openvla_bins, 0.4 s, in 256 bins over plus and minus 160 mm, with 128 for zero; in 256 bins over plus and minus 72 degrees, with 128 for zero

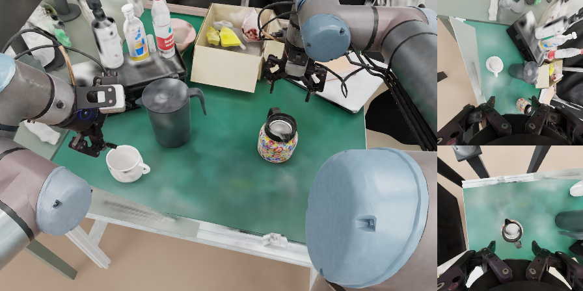R 183 -131 843, -1 59 81, -95 -27 18, 87. L -207 -44 690, 33 15 93, 35 -94 3, 87. Camera 858, 1 -58 -82

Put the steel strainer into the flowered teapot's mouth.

done
